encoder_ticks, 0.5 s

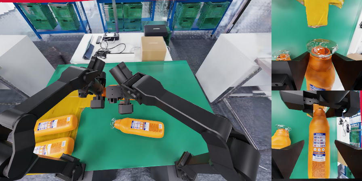R joints 45 91 80 -41 7 -54, 312 38 210, 52 36 -77, 83 1 56, 86. L joints -19 92 77 -55 -6 -108, 350 149 155, 37 -2 -93, 93 1 37, 48. Camera 5 -26 641, 59 -1 -80, -2 -100 0
2563,3079,2963,1584,2122,1431,86,1834,3089,2928,1420,1982,817,48

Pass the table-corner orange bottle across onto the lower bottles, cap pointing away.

2562,3079,2963,1584,2123,1432,86,1865,3107,2954,1399,1975,893,4
